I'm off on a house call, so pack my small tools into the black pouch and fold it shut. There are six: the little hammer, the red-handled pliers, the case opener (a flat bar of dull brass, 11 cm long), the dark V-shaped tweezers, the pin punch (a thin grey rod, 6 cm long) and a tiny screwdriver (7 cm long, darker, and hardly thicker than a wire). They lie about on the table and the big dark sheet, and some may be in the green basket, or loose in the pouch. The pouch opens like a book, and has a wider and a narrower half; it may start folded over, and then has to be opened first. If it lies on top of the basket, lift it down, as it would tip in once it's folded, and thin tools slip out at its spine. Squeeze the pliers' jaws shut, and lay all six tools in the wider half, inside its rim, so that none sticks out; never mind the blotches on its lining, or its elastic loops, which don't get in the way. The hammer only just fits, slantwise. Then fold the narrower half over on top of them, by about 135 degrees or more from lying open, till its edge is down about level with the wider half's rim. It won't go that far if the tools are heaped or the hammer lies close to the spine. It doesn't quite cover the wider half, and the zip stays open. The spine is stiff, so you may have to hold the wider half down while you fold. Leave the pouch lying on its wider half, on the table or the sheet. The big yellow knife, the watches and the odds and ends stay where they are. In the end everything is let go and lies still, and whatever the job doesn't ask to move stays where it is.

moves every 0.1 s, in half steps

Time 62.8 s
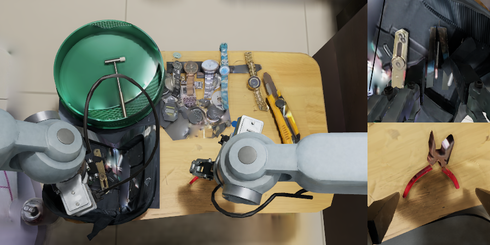C576 R540719268500600500594500467090e624612263 L465725264502600492409498459030e390598274

hold
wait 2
L501460508500502500500
L505418516502504500500
L514428547506506498500
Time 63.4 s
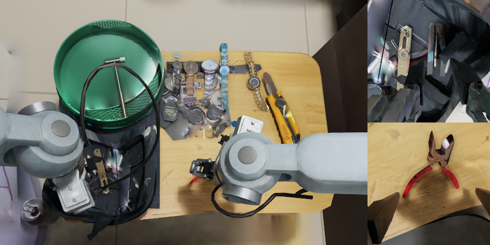C576 R540719268500600500594500467090e624612263 L466716266501600491408498461030e389594272

L519456564506508498500
L517470570504506498500
L518482574504504498500
L520494576504504500500
